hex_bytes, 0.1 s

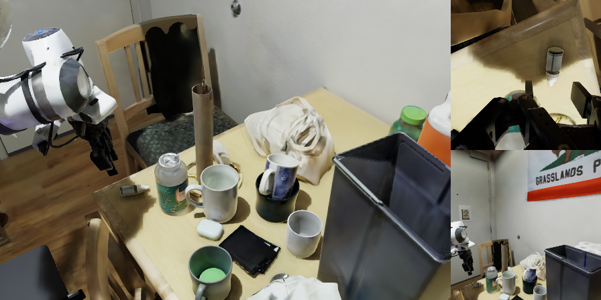R -269 652 710, 19 98 4, -19 0 98, 43. Camera 782, 0 65 76, 100 0 0

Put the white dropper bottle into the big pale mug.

8047FE82D8077FB7FB7B3
